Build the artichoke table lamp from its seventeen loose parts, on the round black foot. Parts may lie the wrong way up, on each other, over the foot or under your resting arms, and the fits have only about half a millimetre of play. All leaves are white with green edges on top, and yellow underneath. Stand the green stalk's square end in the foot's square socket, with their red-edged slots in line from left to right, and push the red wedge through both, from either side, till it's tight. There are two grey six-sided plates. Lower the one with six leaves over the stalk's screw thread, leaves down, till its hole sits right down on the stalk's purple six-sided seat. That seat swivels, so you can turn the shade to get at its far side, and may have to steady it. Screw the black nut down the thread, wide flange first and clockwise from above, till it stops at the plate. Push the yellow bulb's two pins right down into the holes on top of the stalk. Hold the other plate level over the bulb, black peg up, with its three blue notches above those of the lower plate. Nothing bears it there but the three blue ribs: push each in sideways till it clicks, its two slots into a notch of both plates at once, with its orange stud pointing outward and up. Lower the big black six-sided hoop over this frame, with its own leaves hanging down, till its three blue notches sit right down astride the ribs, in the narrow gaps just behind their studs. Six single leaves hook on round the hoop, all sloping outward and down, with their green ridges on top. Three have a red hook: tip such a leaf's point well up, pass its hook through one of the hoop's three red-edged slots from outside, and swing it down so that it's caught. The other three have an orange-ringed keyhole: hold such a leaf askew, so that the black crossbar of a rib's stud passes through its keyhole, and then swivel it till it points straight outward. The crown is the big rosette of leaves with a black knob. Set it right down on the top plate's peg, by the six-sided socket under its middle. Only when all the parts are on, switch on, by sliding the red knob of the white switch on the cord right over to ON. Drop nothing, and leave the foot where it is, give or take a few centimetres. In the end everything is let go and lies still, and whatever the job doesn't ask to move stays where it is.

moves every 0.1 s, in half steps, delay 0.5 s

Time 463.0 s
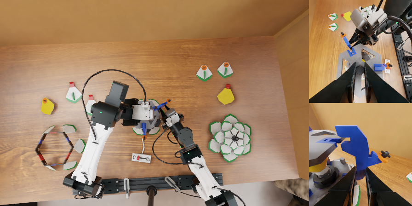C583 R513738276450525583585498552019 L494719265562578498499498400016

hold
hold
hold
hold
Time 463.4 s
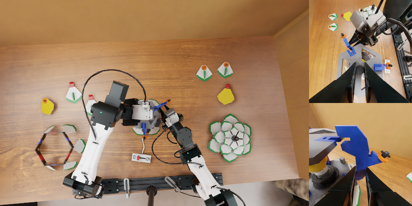C583 R513738276450525583585498552019 L494719265562578498499498400016

hold
hold
hold
R499506497
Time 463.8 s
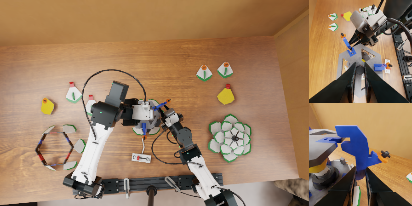C583 R513738276450524583585497552019 L494719265562578498499498400016

R497508497496498499490
R493508495
R491508495
R491504495498496499490
R491502495
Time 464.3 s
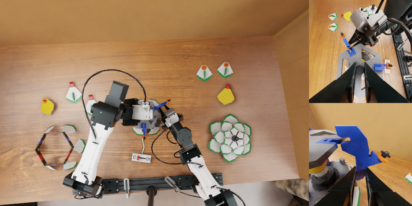C583 R513737276451524584586497551019 L494719265562578498499498400016

R489502494
R487502494498496499490
R486502493498494499490
R484502490497492501490
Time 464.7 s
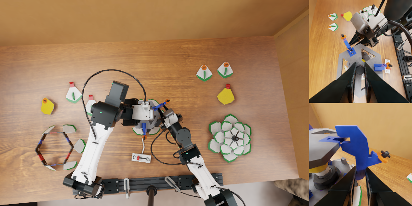C583 R512738276450525583585497552019 L494719265562578498499498400016

R482502490497492501490
R482502490497492501490
R486500493499492502490
R491500495
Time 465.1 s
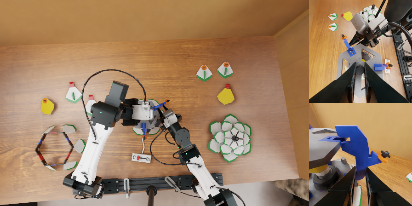C583 R512738276451525584586496551019 L494719265562578498499498400016

R477496486497488501490 L504498499501502498500
R464492477497478503490 L507496498
R461492478497478503490 L507496498
R458494481499476504490 L507496498501502496500
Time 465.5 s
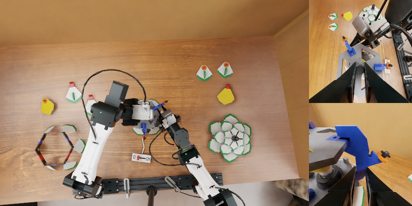C583 R510739275449525583585496553019 L494719265562578498500498400016

R455500476499474504490 L509496499
R454508473497474503490 L510496497
R452510468497472503490 L510496497
R452512462497470503490 L510496497
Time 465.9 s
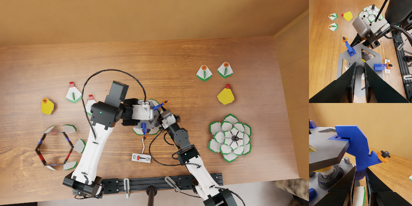C583 R510739275449525582584496554019 L494719265562578498500498400016

R451508458495468502490 L510494497501502496500
R448502454495466502490 L510494497502504494500
R444496455495464502490 L510494497502504494500
R437490455495462502490 L511494498502504494500
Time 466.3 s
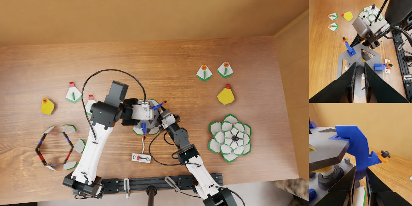C583 R509739275449525582584496554019 L493719265562578498500498400016

R433492455494460504490 L512494496500504494500
R428494456496458505490 L512492496500502494500
R428502456496460505490 L512492496500502494500
R431508455496460505490 L512492496500502494500
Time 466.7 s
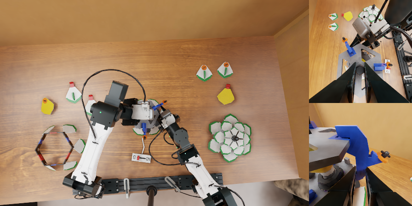C583 R509739275448524582584496554019 L493719265562578498500498400016

R432510451496460505490 L511494498502504494500
R436512448494460504490 L511492498502504494500
R436508448492460506490 L511494498500504494500
R435502450492460506490 L511494498502504494500
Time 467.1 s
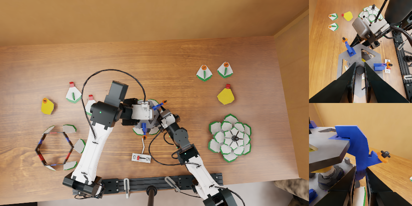C583 R509739275449525582584496554019 L493719265562578498500498400016

R435502450492460506490 L511494498502504494500
R435502450494460506490 L511494498500504494500
R435502450494460506490 L511494498500504494500
R435502450492460506490 L511494498502502494500
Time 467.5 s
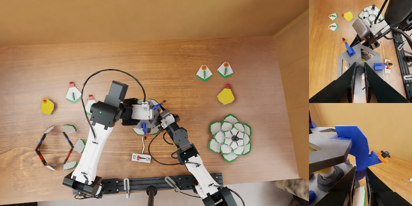C583 R509739275448525582584494554019 L493719265562578498500498400016

R446502456494466506490 L510494497
R454500461494472506490 L506496496499502496500
R461502465494476506490 L506498496501502498500
R462502468494476504490 L505498498
R468502470494478504490 L503498497
R473502474494482504490 L501498496
R478500478494484504490 L501500496500500500500
R482500479494488504490 L501500496
R485500482494490504490 L499502496
R485500482494490504490 L499502496
R485500482496490505490 L499502496
R485500482496490505490 L499502496
R485502482494490504490 L502500494
R485500482494490504490 L502502494
R485500482494490504490 L502502494
R485500482494490504490 L500502494
R485500482496490505490 L499502496
R485500482496490505490 L500502494
R485500482494490504490 L502500494
R485500482494490504490 L502502494
R485500482496490505490 L502502494
R485500482496490505490 L500500494
R485502482494490504490 L499502496
R485500482494490504490 L501500496
R485500482496490505490 L502500494
R485500482496490505490 L502502494
R485500482494490504490 L502502494
R485502482494490504490 L499502496
R485500482496490505490 L499502496
R485500482496490505490 L502502494
R485502482494490504490 L502502494
R485502482494490504490 L502502494
R485500482496490505490 L500500494
R485500482496490505490 L499502496
R480500478494486504490 L504490495501502496500
R476502477494484504490 L507478492503502492500
R466496469494478506490 L511478493503502492500
R457492464494474506490 L513476492503504491500
R452494466493472508490 L513476494503504491500
R447496469493470508490 L513476494505504491500
R444502466493468508490 L512476496506504489500
R444508461493466508490 L512474496504504489500
R444512455493464508490 L512474496504504489500
R444514449492464510490 L515474494504504489500
R441508444490462509490 L515474494504504489500
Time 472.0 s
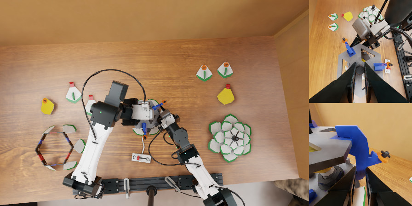C583 R509739275448525582584494554019 L494719265562578498500498400016

R438504440489460509490 L517474495505504487500
R433498443489458509490 L516472497505504487500
R428492445489456509490 L517472495505504487500
R421494447490454509490 L517472495505504487500
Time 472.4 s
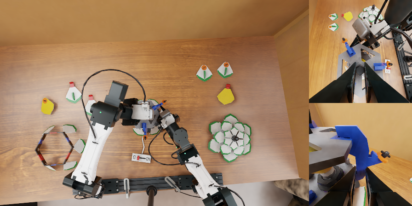C583 R509739275448524582584494555019 L494719265562578498499498400016

R417498448490452511490 L517472495505504487500
R417504446492452512490 L517472495505504487500
R420510445492452512490 L517472495505504487500
R424514440490454511490 L515472494505504487500
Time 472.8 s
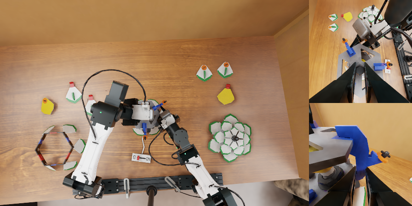C583 R509738275448525582584494555019 L494719265562578498499498400016

R428516433489454509490 L515472494505504487500
R427510435489454509490 L515472494505504487500
R427504436489454509490 L515472494505504487500
R426504438489454509490 L515472494505504487500
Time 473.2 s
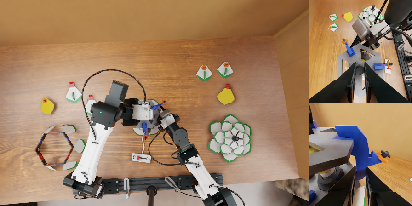C583 R509738275448525582583494555019 L494719265562578498499499400017

R426504438489454509490 L515474494504504489500
R424504438489454509490 L513474494504504489500
R424504438489454509490 L513474494504504489500
R438502447490462509490 L508476494503502491500
R450502455491468507490 L505478493503502492500
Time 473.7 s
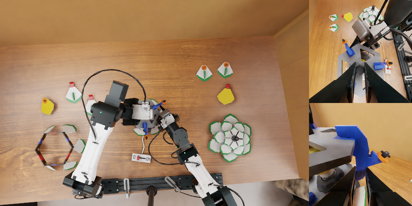C583 R509738275448524582583494555019 L494719265563578498499499400017

R452502456491468507490 L505478493502502494500
R459502460492474506490 L505480493502502494500
R466502465492476506490 L503480492
R469502468494480506490 L502480494
R474502472494482504490 L500482494501500496500
R479502476494484504490 L501482492
R484502480494488504490 L501482492
R487502483495490502490 L501484492
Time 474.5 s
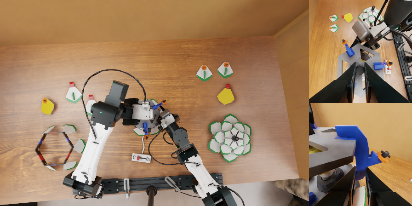C583 R509738275448524582583494555019 L494719265563578498499499400017

R487500483495490502490 L501484492
R487500483495490502490 L501484492
R487502483495490502490 L501484492
R487500483497490503490 L501484492
R487500483497490503490 L501484492
R487502483495490502490 L501484492
R487502483495490502490 L501484492
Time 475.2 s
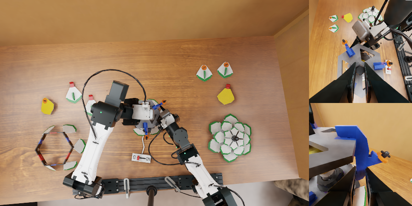C583 R509738275448525582583494555019 L494719265563577498499499400017

R487502483495490502490 L500484494
R487500483497490503490 L500484494
R487502483497490503490 L500486494
R486502485497490503490 L499484496
R486502485497490503490 L499486496
R488502485497492503490 L501486496
R488502485497492503490 L501486496
R488502485497492503490 L501486496
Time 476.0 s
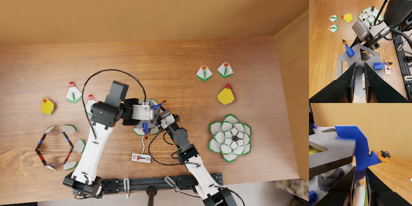C583 R509738275448525582583495555019 L494719265563577498499498400017

R488502485497492503490 L501486496
R488502485497492503490 L501486496
R488502487497492503490 L501486496
R489500488497492503490 L501486496
R494500492 L501486496
R498500495 L503486499
R497500497 L503486499
R497500497 L503486499
R497500497 L503486499
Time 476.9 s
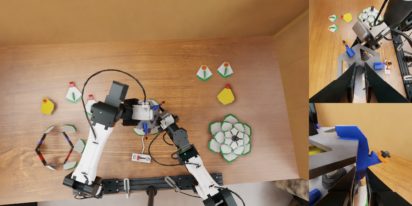C583 R508739274445525580582497557019 L494718265563577497498498400017

R497500497 L503486499
R497500497 L503486499
R498500499500498500490 L503490499
R500498500500500500490 L502492501
L502494501
R502500501 L500498500
R501500503500500500514
R501500503500500500508 L500500500
R501500503500500500505
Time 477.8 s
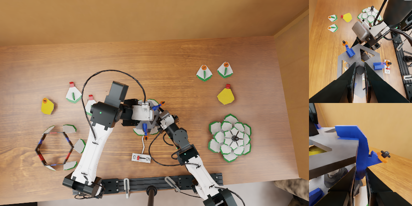C583 R507739274445525579582497558019 L494718264563577497498498400017

hold
R515494488 L498506506
R526490475 L498508506
R541482455 L498508506
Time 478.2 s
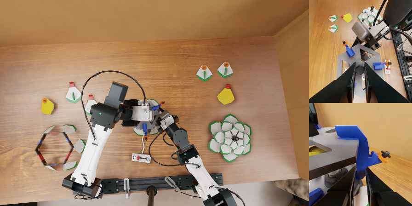C583 R507739273444525579581497558024 L494718264564577498498499400017

R545478450 L495514509
R545476456 L495514509498496506500
R536484481503508499500 L497516509498496506500
R537490490503510499500 L497516509498496506500
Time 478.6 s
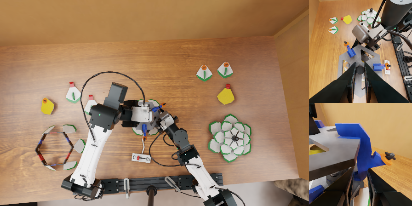C583 R507739272443526578581498559026 L494717263565576498497500400016

R539496490501510498500 L495516509498496506500
R542494489501512498500 L495516509498496506500
R536492494503510497500 L495518509497496508500
R535494497503510497500 L495518509497496508500
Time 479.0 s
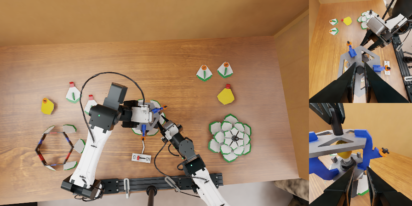C583 R511736262441526576579499562026 L495716263566575498497500400016

R534500499501512496500 L494520511497496508500
R532500500501512496500 L494520511497496508500
R532498500503512497500 L494522511497496508500
R531498502503512497500 L494522511497496508500
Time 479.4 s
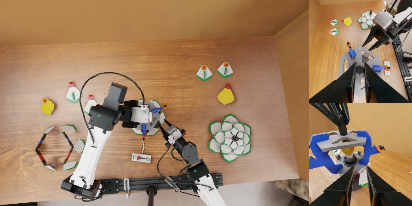C583 R514734258440526576578499562026 L495716263566575498497501400016

R530502506501512496500 L494522511497496508500
R526504511501510496500 L492522510497496508500
R525506513501510496500 L492522510495496507500
R523506512501510496500 L493522508495496507500
